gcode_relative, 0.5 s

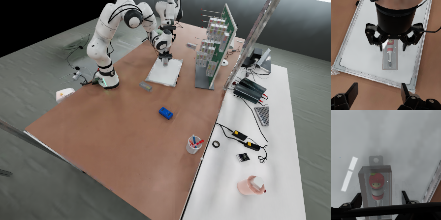R 271 23 41, -13 20 -97, -88 -47 2, 72. L 245 137 175, 17 -33 -93, -88 -47 0, 75. Camera 851 -1152 876, -24 55 -80, 88 47 6

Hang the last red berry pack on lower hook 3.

T1 G91 G1 X-0.4 Y0.0 Z0.5 A0.0 B0.0 C0.0 S71.8
T2 G91 G1 X0.0 Y0.0 Z0.0 A0.0 B0.0 C0.0 S75.7
